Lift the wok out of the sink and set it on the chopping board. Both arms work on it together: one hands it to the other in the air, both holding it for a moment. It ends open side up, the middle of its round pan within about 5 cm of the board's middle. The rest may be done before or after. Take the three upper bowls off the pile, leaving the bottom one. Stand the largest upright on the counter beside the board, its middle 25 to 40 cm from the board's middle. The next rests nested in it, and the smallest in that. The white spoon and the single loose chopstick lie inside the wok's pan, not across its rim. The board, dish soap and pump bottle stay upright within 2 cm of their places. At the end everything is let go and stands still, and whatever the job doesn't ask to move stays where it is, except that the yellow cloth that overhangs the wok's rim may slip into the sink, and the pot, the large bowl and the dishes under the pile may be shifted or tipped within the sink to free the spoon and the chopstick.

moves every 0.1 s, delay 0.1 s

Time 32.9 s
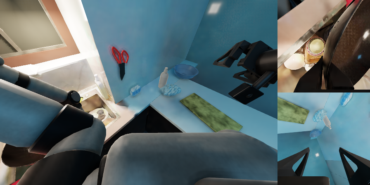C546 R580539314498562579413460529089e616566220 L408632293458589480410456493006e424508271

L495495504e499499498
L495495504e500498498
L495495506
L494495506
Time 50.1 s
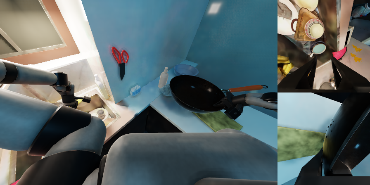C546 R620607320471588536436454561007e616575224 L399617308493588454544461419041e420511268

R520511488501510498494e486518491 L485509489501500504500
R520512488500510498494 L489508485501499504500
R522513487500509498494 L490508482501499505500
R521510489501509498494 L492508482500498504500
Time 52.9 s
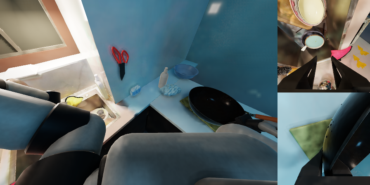C546 R645628303491589545469454583007e599593219 L387628286479588457556475421041e420510264

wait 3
R499503500
R499506500
R500508500
R499509500
R499509500
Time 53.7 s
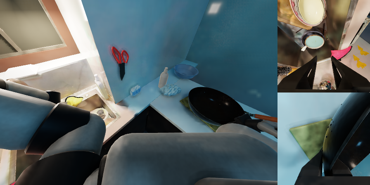C546 R646630303492589545468455583007e599593219 L387628286479588457556475421041e420510264

R500509500
R499510500
R499510500
R499509501
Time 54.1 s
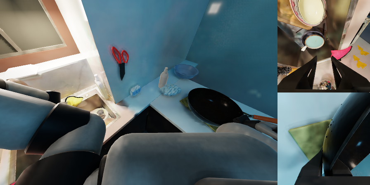C546 R646632303492589545468455583007e598594220 L387628286479588457556475421041e420510264

R499509501
R498509501
R498510499
R498512498
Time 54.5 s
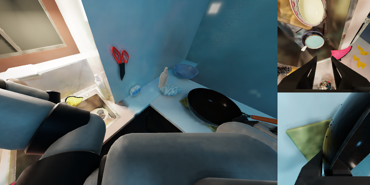C546 R646633303492589546468454583007e598595221 L387628286479588457556475421041e420510264

R500500500500500500494
R500500500
hold
hold
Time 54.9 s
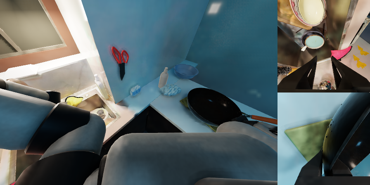C546 R646634304492588547468453582007e598595221 L387628286479588457556475421041e420510264

hold
R500501500500500500536 L500500500500499501494
R500501500500500500536 L500500500500499501494
R500508495497500499527
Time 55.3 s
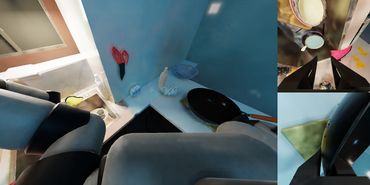C546 R646632305491586549468451581015e598595221 L387628286480588457557475422039e419510264

R499516490495501500506
R500514490496501501500
R499510493497500501500
R500507495
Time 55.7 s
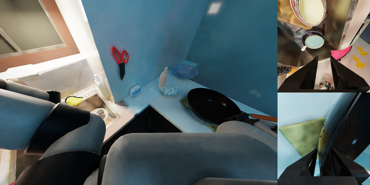C546 R646631306492587549467451581041e598595222 L387628286479588457557475422035e419510264

R500504497
R500503497
R501494493
R502485490
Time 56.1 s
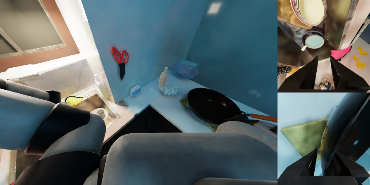C546 R646632305491587548467452581041e598594221 L387627286479588457557475422035e419510264

R503473486
R503467486
R503473487
R501474488500501499500
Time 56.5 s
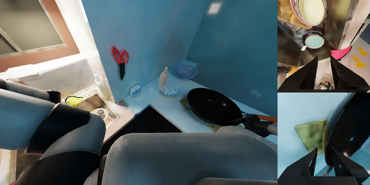C546 R647622299491587549468451581041e600591215 L387627286479588457557475422035e419510264

R500469489501502498500
R501469491501502498500
R499470497503504496500
R498466501506507494500
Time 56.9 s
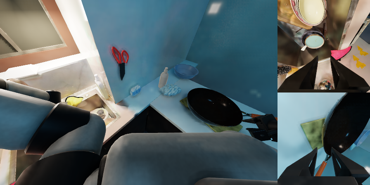C546 R648611294495586550469451581041e599588210 L387627286479588457557475422035e419510264

R498468502508507494500
R499470501508508494500
R499465503508509493500
R499467504508508494500
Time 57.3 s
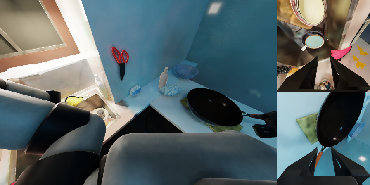C546 R647598294509581558472446579041e594591208 L387627286479588457557475422035e419510264

R498468504508508494500
R499465503509509494500
R498467503508507494500
R499468503508507494500
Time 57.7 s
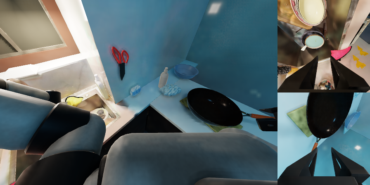C546 R646585295523573564476440576041e589594209 L387627286479588457557475422035e419510264

R499464503509509493500
R498466504509508494500
R497467504508507494500
R499463503509508493500
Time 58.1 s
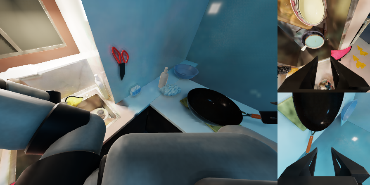C546 R646572296536564568479434573041e586596212 L387627286479588457557475422035e419510264

R498466503509507493500
R498466503509507494500e500500504
R499463503509509493500e502499502
R498467503507507493500
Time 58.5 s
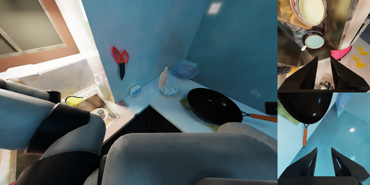C546 R646559296550552569482428567041e585598215 L387627286479588457557475422035e419510264

R496466505508506493500
R497460504509508492500
R496464504508507493500e511489489
R497465502508507493500e520457441
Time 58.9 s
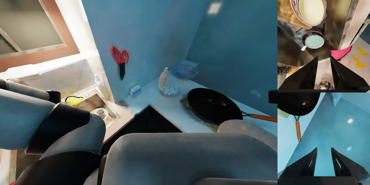C546 R646545297562539568482423561041e587596216 L387627286479588457557475422035e419510264

R496466504507507492500
R492477510503504493500
R494486507506506495500
R499487502510508495500
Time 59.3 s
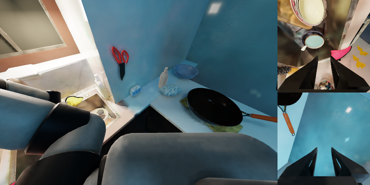C546 R646532297573526563483418554041e594582200 L387628286479588457557475422035e420510264

R497499503507505495500
R498520502504502500500 L495504500500502500500
R498520500503502501500 L497504498
R501526497503502502500 L496503498499502501500
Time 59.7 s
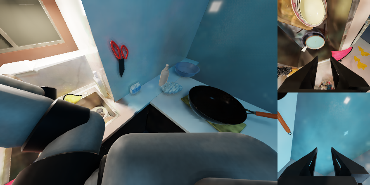C546 R643526305578518560483413547041e596579208 L384623293480588458557475422035e420506270

R499520499503501500500 L496500501
R499516499503501500500 L496499500
R501523498503501501500 L490505499500506501500
R499519499503501500500 L491504499500506501500
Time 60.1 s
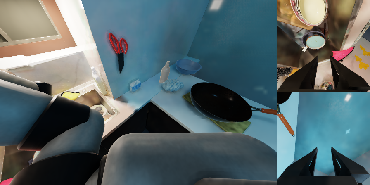C546 R646524300579517559486411544041e598577204 L384615291478588458554475419035e424500267

R501525497504501502500 L486508499500507502500
R500520498504501500500 L489504502500505501500
R499516500502501500500 L491503499500503501500
R501522498503501502500 L481506501500508503500
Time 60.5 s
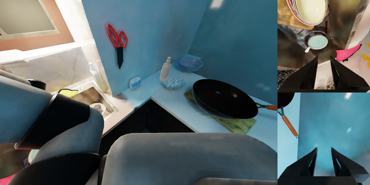C546 R646521297580516558489410541041e597575202 L380610290474588460547475415035e425495265

R499518498503501501500 L483504500500507503500
R501525498503501502500 L479509500500508503500
R499520499503501500500 L485506501500506502500
R499516499503501500500 L487502500501504502500
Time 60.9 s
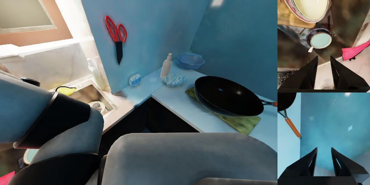C546 R648526297581515556491408538041e598581203 L375612292468587462537475411035e428499266

R502524498503501502500 L482508500501509502500
R499519499503501501500 L482504500501507503500
R501525498503501502500 L479508499500508503500
R499520499503501501500 L486505500500506502500
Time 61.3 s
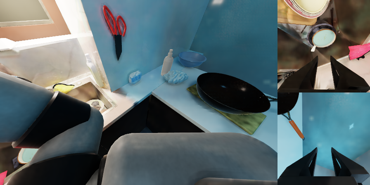C546 R648522296582515555494406534041e597578204 L368606291463586466528476407035e428495265

R499516499 L487502498500503502500
R501524498503501502500 L482508500500509502500
R500519499503501501500 L482504499500507503500
R501526497504501502500 L480508498500508503500
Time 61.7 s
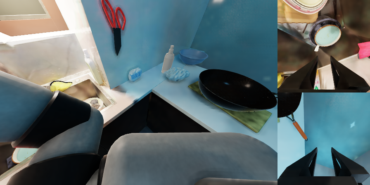C546 R649520295583515554496405531041e597576204 L363600293458586470518476405035e429492265

R499520499503501500500 L487506499500506501500e503518491
R499516499502501500500 L488502497500503502500e502514491
R502523498503501501500 L483507500500508502500
R500519499503501501500 L485506499500507502500
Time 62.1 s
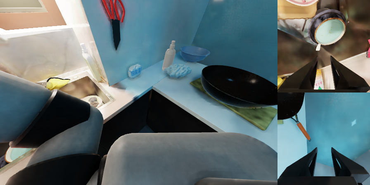C546 R647518290584514553498404529041e594575201 L356596291454585473511476404035e427490262

R501526498504501502500 L481511498500508502500
R499520499503501501500 L489508498500506501500
R499516500503501500500 L488504496501503502500
R500522498504502501500 L486509498500507501500
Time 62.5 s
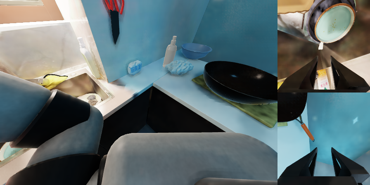C546 R651520289585514551501403524041e596577201 L352594291449584479500476403035e428493261

R501528497504502502500 L478510500500511502500
R501530498504502501500 L477511498500510503500
R500523500 L489512494499505501500
R498513501 L491510495499504501500
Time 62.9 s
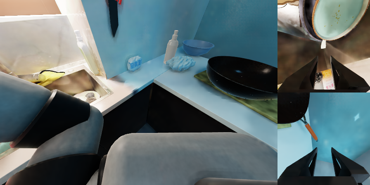C546 R647521288586513550504402519041e592579202 L340591293445582487488476404035e423494262

R497505502 L488505497500505501500
R497502502 L488503496500505501500
R497501502 L491502495500504501500
R497501503 L493501496500503501500
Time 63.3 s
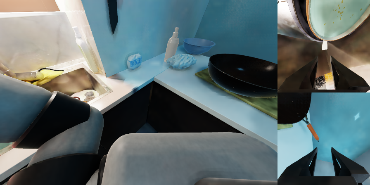C546 R656520289586513549504402519041e601577203 L345591295443582490480475405035e430495264

R498501502 L492500496500502501500
L492499496500502501500
L492499496500502501500
L493498497500502501500
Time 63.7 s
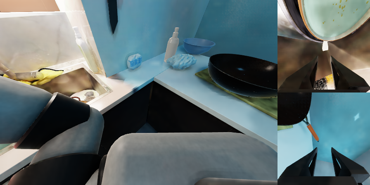C546 R655519290586513550504402519041e601577203 L343594295442581493475475406035e429497264

L496497496
L498495496
L498494497
L498495497
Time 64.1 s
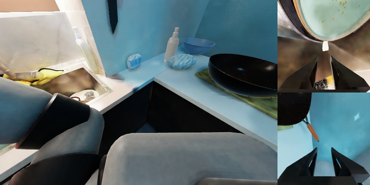C546 R655519290586513550504402519041e601577203 L342594295442581494474475407035e428498264

L498495496
L499495497
L499496499
L500499500
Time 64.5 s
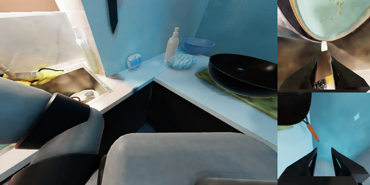C546 R655519290586513550504402519041e601577203 L342594294442581494474475407035e428498264

hold
hold
L495506499500500498500
L491512499501500497500
L486519499502500496500
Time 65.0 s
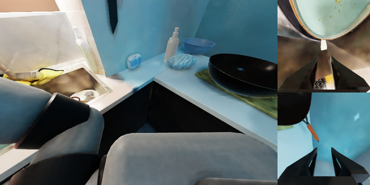C546 R655519290586513550504402519041e601577203 L340593294442581494474475407035e427499264

L490527498502500493500
L488526497502500494500
L490523498502500495500
L495517499501500497500
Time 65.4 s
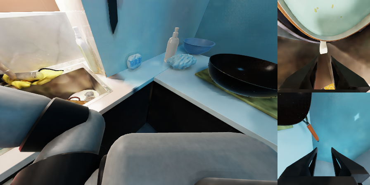C546 R655519290586513550504402519041e601577203 L334600293448585497473480406035e422507264

L497516499
L496515501
L496515500
L498512499
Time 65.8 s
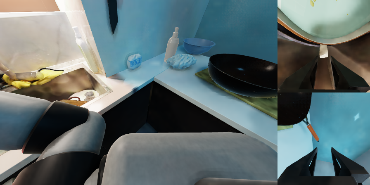C546 R655519290586513550504402519041e601577203 L332604293449586498472481406035e420511264

L499510500
L498509501
L497511501
L497512500
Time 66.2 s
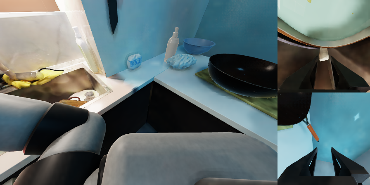C546 R655519290586513550504402519041e601577203 L331606293449586498472481406035e419514264

L498512499
L500509499
L501506499
L500504500
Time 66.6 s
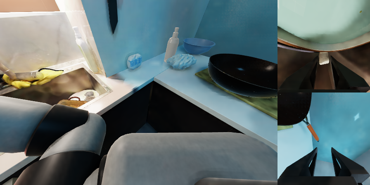C546 R655519290586513550504402519041e601577203 L330609293449586498472481406035e418516264

L500504500
L500504500
L501505500
L501504500
L500503500
L500502500
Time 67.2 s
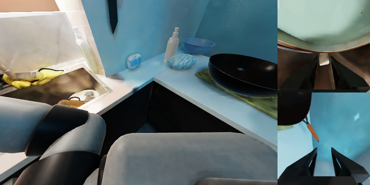C546 R655519290586513550504402519041e601577203 L330609293449586498472481406035e417516264

hold
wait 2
L500501500500500500477
L500501500500500500477
L500501500500500500486
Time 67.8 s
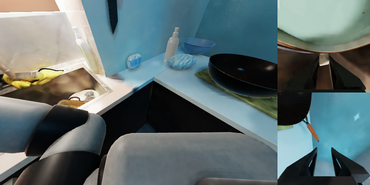C546 R655519290586513550504402519041e601577203 L330609293450586498472481406027e417516264

L500501500500500500486
L500501500500500500486
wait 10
L500496501
L500491501500500501490
L500482502500500503490
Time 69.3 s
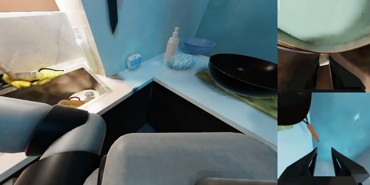C546 R655519290586513550504402519041e601577203 L331609293450586498472481406027e417516264

L500474505500501505490
L502469508500502507490
L504467507499502509490
L514467507496502512490
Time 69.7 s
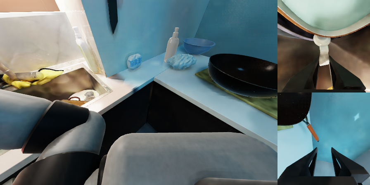C546 R655519290586513550504402519041e601577203 L330601294445583498472479406027e421510264

L521465508495503514490
L528472511498502506490
L529478511501501499490
L530483512502500496490
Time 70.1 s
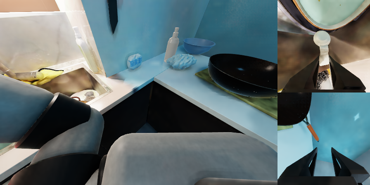C546 R655519290586513550504402519041e601577203 L340588298435576497471472409027e430496265

L522491507501499496490
L522491508501499495490
L529490511502499494490
L534488515503500493490e508486484
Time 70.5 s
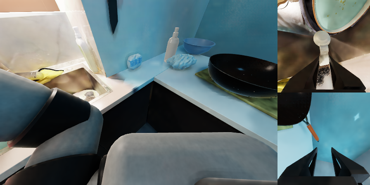C546 R655519290586513550504402519041e601577203 L350584301440580498470475408027e435490262

L523490510502500495490e503492484
L524490511503500494490
L532494512502499492490
L537492514502500492490
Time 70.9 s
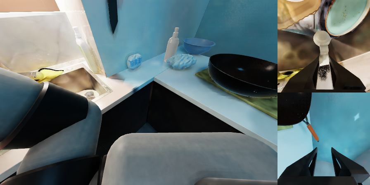C546 R655519290586513550504402519041e601577203 L358579305446584500469480407027e437486258

L524491511502500495490
L523491509502500495490e501496484
L530492509502500493490e500497482
L536491514504501490490
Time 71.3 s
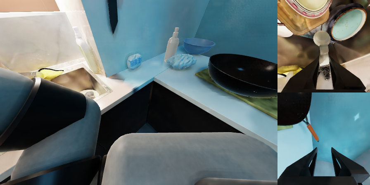C546 R655519290586513550504402519041e601577203 L369575309453588501468484406027e440483254

L527494511503501493490
L522496508502502494490
L522499505502503494490
L519497506502502495490
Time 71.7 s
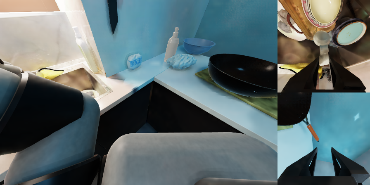C546 R655519290586513550504402519041e601577203 L381572314464593506465493407027e440481249

L517498506502502495490
L514499505501502496490e496502491
L513500504501501497490e496503491
L512501503501501497490
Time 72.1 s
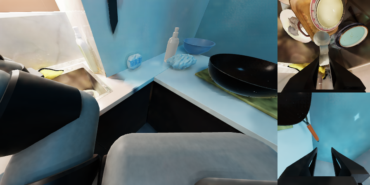C546 R655519290586513550504402519041e601577203 L387570316469595509463497407027e441480247

L511502503501501497490
L510502502501501497490
L511502502501501497490
L509501502
